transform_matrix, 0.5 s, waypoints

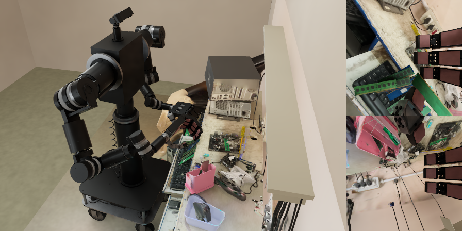R 509 -200 246, 11 59 -80, 74 49 46, 51, tips -24 92 160, -28 142 169, -32 165 146, -30 184 119. L 414 123 96, 35 -81 -47, -94 -32 -15, 26, tips -21 -99 156, -30 -136 153, -41 -142 118, -40 -161 92. Camera 864 -1477 1323, -28 78 -56, 94 34 0
right matrix: -0.663 0.741 0.110 0.509 0.641 0.485 0.595 -0.200 0.387 0.464 -0.796 0.246; gripper: 0.051; thumb: -0.024 0.092 0.160; index: -0.028 0.142 0.169; middle: -0.032 0.165 0.146; ring: -0.030 0.184 0.119
left matrix: 0.030 -0.938 0.346 0.414 -0.491 -0.315 -0.812 0.123 0.871 -0.146 -0.470 0.096; gripper: 0.026; thumb: -0.021 -0.099 0.156; index: -0.030 -0.136 0.153; middle: -0.041 -0.142 0.118; ring: -0.040 -0.161 0.092

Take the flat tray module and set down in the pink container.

right matrix: -0.325 0.946 0.005 0.493 0.440 0.147 0.886 -0.147 0.837 0.290 -0.464 0.257; gripper: 0.050; ring: -0.029 0.184 0.119
left matrix: 0.060 -0.928 0.368 0.455 -0.359 -0.364 -0.859 0.025 0.931 -0.081 -0.355 0.177; gripper: 0.025; ring: -0.039 -0.161 0.093
